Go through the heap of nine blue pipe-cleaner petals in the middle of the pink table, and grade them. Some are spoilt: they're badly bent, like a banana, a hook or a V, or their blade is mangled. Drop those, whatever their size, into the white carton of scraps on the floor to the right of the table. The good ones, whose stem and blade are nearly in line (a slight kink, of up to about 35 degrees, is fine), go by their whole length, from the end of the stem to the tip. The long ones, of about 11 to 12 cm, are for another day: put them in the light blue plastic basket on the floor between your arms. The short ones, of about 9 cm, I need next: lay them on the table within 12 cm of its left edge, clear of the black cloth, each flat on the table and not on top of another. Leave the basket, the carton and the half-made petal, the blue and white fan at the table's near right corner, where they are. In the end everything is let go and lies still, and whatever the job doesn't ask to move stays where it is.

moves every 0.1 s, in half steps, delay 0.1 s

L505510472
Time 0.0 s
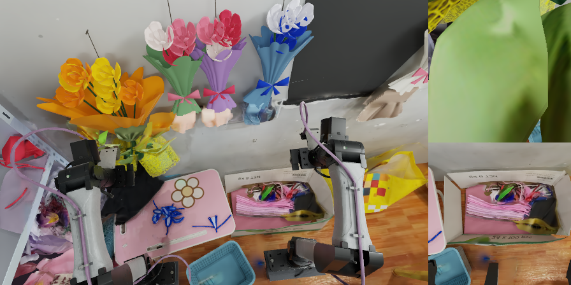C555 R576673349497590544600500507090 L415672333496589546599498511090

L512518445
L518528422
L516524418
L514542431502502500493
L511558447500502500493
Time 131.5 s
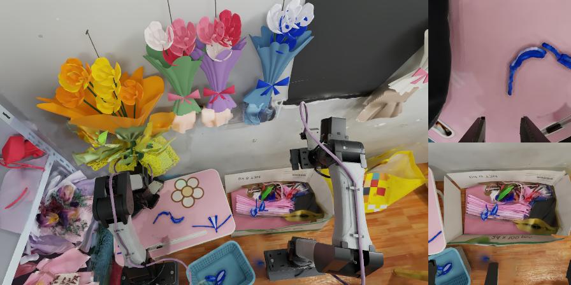C555 R576673349497590544600500507090 L418763341499600500591501460024

L504504511
L503504509
L503502507
L503500505
L503500505
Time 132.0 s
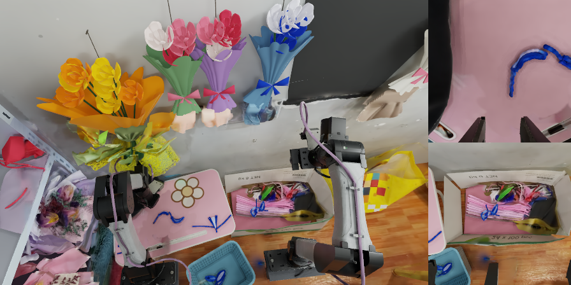C555 R576673349497590544600500507090 L418763342499600500591500458024

hold
hold
hold
hold
hold
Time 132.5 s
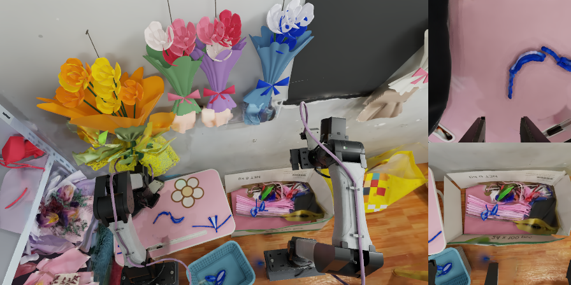C555 R576673349497590544600500507090 L418763342500600500591500458024

L498526486500502500500
L497550469500504500500
L498574453500508500500
L499582445500510500500
L500580467504510503500
L498570489508508503500
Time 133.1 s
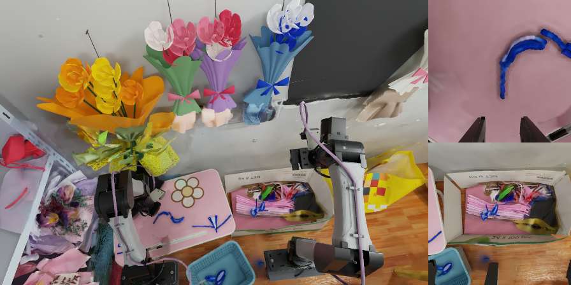C555 R576673349497590544600500507090 L418773335501600497590497456024

L497548506510506504500
L497534508508504503500
L497526504506502503500
L498528500
L499530496
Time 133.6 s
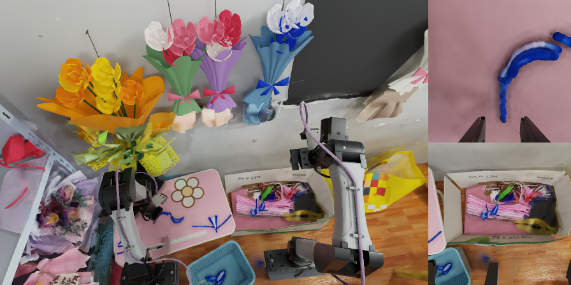C555 R576673349497590544600500507090 L418784334501600499589499454024

L498526498
L498520502
L497516504
L497514504
L498514500
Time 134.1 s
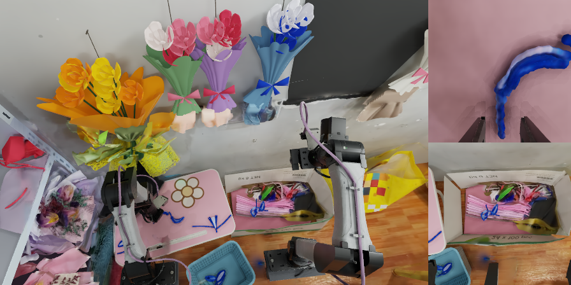C555 R576673349497590544600500507090 L418789333501600500589499453024

L498514498
L498514498
L498514498
L498508498
L498504498
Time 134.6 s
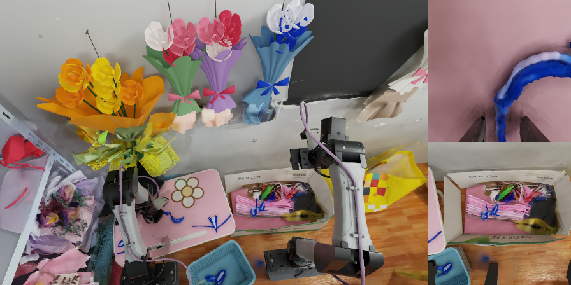C555 R576673349497590544600500507090 L418791333501600500589499453024

hold
hold
L499502496
L499502496
L499502496
L499502494
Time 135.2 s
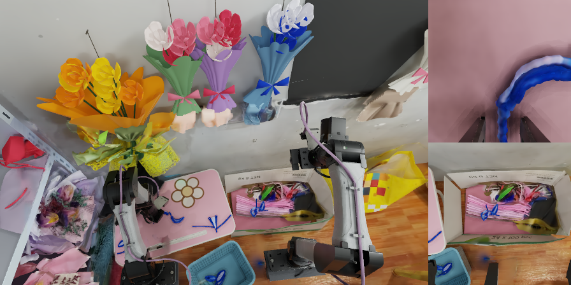C555 R576673349497590544600500507090 L418792334501600501588500453024

L499502494
L499500492
L499500494
L501500494
hold
hold
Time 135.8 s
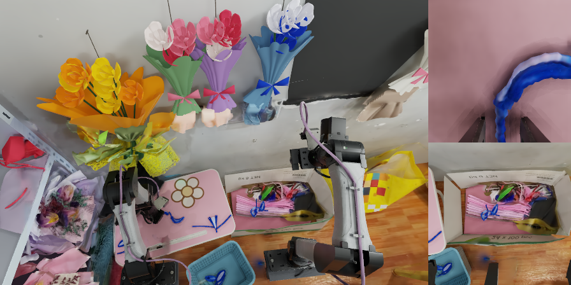C555 R576673349497590544600500507090 L418792333501600500588500453024

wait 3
L500500500500500500476
L500500500500500500476
L500500500500500500492
hold
hold
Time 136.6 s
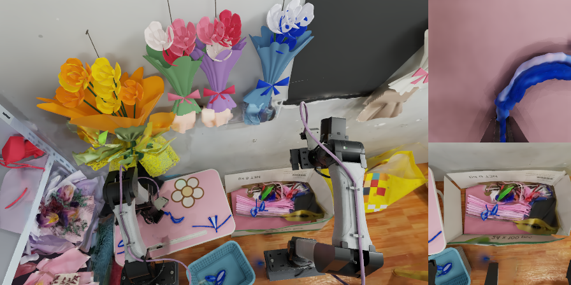C555 R576673349497590544600500507090 L418792333501600500588500453004

hold
L500492500
L500486500
L502456502
L501426506
L512392514
L523376520
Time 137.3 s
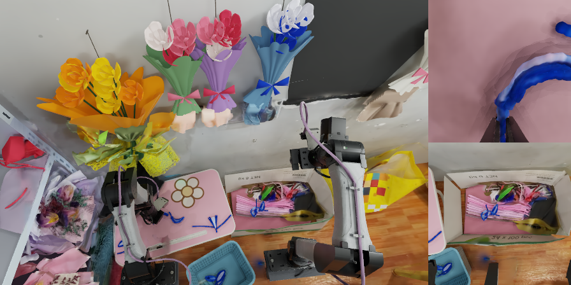C555 R576673349497590544600500507090 L419787331501600499588499453004

L542376513
L560384502
L546422490492496497496
L524456488492494499496
L508480491494492499496
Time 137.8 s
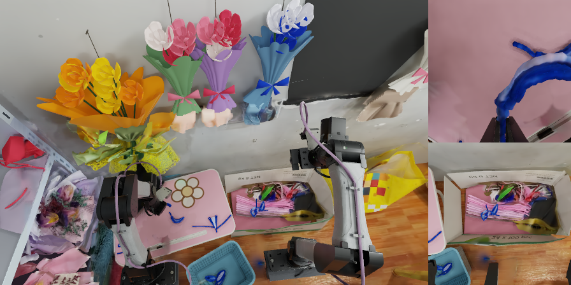C555 R576673349497590544600500507090 L426767335500600502587501450004

L500486500498492500496
L501486508
L500486512
L500486514
L500488514
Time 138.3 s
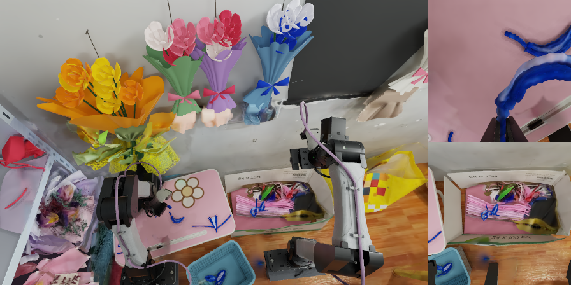C555 R576673349497590544600500507090 L427766333501600498588499453004

L498490510
L499496506
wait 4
L505502507502504498497
L515506529504512499497
L534512559508524499497
